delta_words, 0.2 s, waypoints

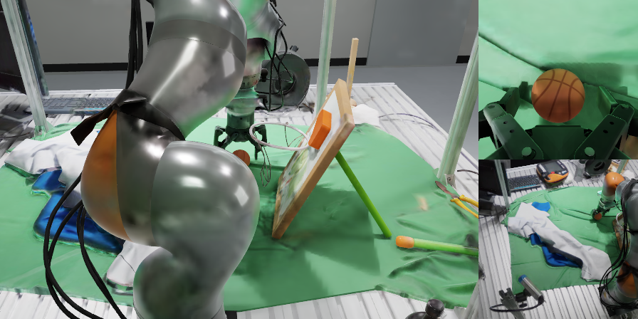R 1 622 1063, -1 100 1, 100 1 5, 88. Camera 655, 0 51 86, 100 0 0

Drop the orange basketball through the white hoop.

R left 1 down 14 near 2 tipaway 0 close 41
